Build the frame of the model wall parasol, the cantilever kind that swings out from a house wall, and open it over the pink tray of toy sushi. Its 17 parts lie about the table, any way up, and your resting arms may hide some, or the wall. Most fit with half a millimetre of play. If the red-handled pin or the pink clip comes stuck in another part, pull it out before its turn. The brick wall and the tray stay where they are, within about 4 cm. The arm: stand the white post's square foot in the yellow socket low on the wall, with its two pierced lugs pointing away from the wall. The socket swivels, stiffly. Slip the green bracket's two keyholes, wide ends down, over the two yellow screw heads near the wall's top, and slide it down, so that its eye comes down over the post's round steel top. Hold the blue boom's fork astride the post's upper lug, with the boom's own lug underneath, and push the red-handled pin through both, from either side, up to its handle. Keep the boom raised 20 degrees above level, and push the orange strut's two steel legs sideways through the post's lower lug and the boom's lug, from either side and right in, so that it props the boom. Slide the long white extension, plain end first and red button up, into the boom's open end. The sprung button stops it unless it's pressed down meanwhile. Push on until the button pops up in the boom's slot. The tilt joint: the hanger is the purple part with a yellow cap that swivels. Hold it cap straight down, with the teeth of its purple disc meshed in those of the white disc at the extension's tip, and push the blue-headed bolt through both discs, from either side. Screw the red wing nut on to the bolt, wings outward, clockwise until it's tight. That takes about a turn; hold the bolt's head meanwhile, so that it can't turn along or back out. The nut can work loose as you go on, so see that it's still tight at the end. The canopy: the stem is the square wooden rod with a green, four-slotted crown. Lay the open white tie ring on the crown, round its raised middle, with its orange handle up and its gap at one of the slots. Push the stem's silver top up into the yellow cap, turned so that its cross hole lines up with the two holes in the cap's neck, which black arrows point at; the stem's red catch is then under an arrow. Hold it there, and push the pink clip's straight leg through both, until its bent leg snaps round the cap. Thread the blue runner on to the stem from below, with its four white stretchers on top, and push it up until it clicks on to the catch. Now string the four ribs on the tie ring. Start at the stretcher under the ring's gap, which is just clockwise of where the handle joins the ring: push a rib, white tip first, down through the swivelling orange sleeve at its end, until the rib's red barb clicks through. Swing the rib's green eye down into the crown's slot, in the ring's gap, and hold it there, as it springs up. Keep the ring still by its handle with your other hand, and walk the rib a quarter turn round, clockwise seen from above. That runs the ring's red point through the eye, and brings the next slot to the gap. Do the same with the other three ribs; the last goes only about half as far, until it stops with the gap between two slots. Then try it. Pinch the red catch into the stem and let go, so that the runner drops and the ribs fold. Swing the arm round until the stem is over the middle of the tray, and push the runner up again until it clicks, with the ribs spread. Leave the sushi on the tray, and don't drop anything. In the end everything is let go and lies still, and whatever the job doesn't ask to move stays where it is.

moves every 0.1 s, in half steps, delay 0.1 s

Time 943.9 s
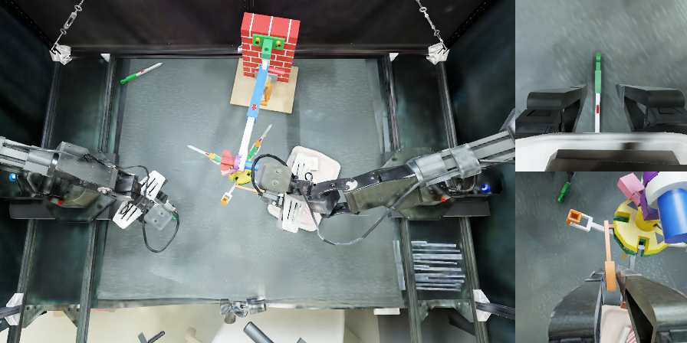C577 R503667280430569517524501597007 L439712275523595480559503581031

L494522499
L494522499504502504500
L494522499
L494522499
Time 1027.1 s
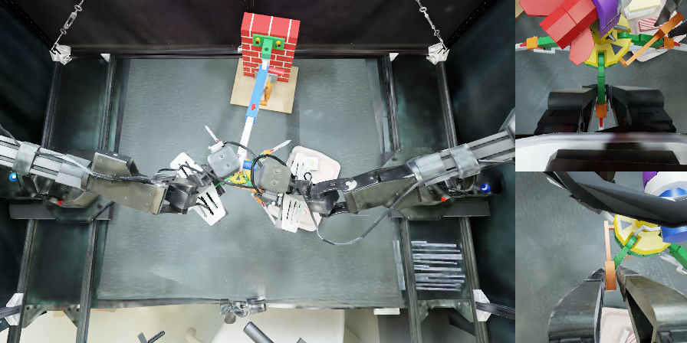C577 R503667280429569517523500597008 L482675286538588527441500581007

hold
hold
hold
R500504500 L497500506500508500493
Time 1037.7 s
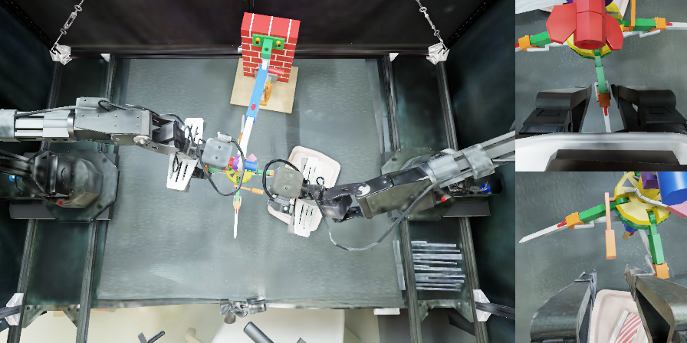C577 R512666277432571517524499597022 L476672295540591491521501598021

R544482481502512502500 L487442511501498492500
R540512480504520500500 L477426510499498490500
R534520480506518499500 L477424510499498490500
R519526494510520499500 L471424505502498482500
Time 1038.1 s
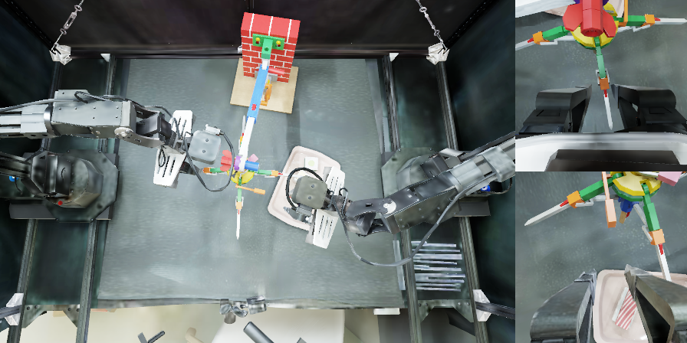C577 R521666272434571524532498595022 L472664296543590491521500598021

R505538509514526499500 L468422499503498472500
R499536512514524499500 L468430497501498472500
R495538513518526502506 L462438494501498470500
R490542517521530506506 L457440491502498466500
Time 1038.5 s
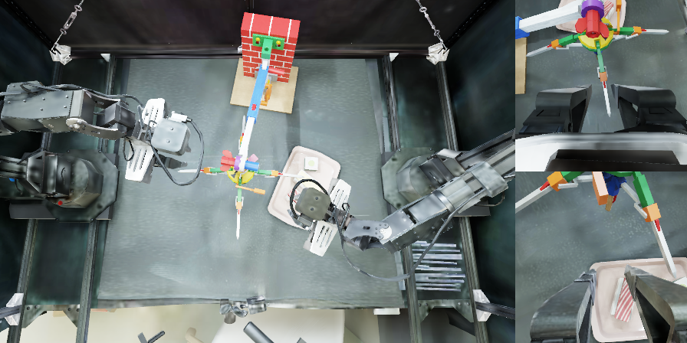C577 R522673273440570539546491588025 L466651296556582493520495598021

R491528513517522506500 L469456493501498474500
R487522511521520510500 L465460488501500474500
R485526512523524514500 L457460487501500470500
R481528512526526521506 L451452489502500464500
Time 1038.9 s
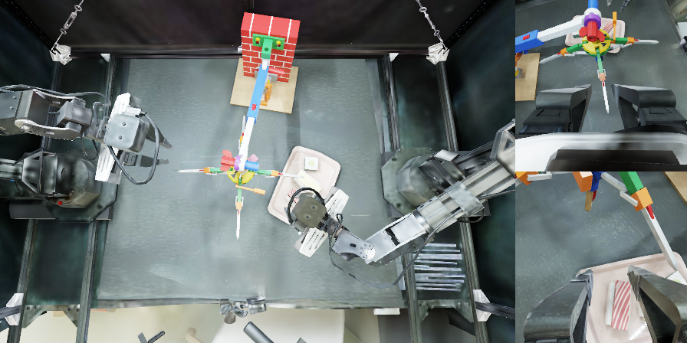C577 R522680276444562556560483578028 L458643294571570494518490598021

R479524510527524525506 L453458487500500464500
R475518503529520529507 L473476491498500478500
R476516501529516533500 L491492493499500492500
R474514497528510537500
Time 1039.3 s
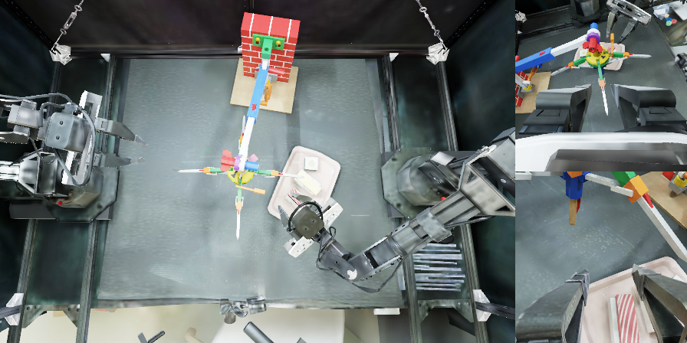C577 R520686277445546570571481568035 L452637293581558495517486598021

R473510493526506539500 L504504496
R469508491524502541500 L506506497
R467508488522498541500 L506506497
R461510488522494543500 L506504497
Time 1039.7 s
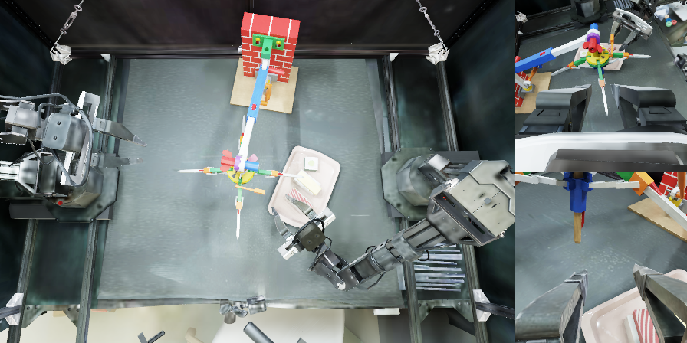C577 R516690277440519578577489562036 L452636293581558495516486598021

R457512491520490542500 L506504497
R451508511515490532500 L506504497
R447502527508492519500 L506504497
R449498541505498513500 L506504497
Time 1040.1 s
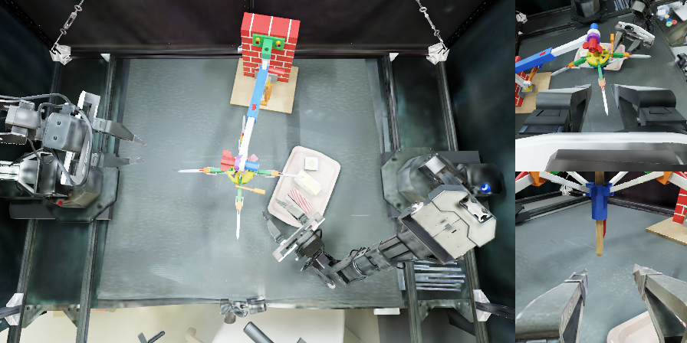C577 R509694277433501574574497567036 L452636293581558495516486598021

R458498536503498510500 L506504499
R467494527501500508500 L504502498
R471494523 L504502498
R476492522 L504502498
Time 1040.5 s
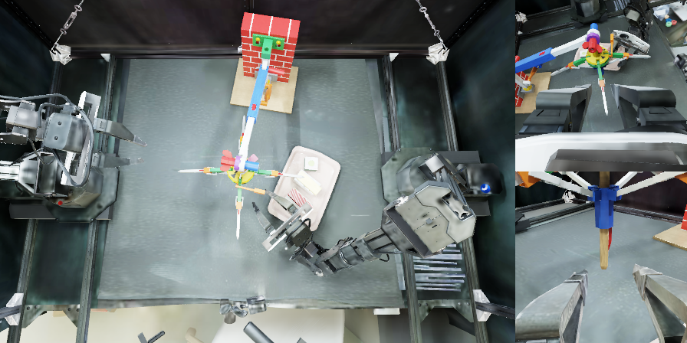C577 R503695282433499574574498567036 L452637293581558495516486598021

R480492520 L504504498
R482492518 L504504498
R482492518502500504500 L504502500
R482492518 L504504500
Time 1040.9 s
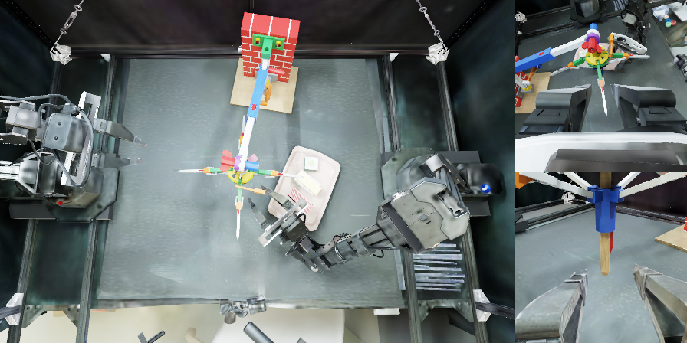C577 R501695284433499574574497567036 L452637293581558494516486598021

R484490516 L504502500
R487490511 L504502500
R491490509 L504502500
R491490505 L504502500
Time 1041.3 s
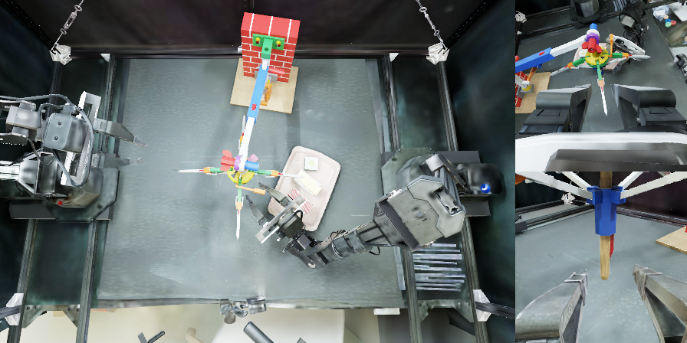C577 R500696286433498574574497567036 L452637293581558494517486598021

R493490505 L504502500
R494490503 L504502500
R494488503 L504502500
R493488505 L504502500
R494488503 L504504500
R494490503 L504504500
R493490505
R495492506
R496490504 L502504500
R496492504 L502500500
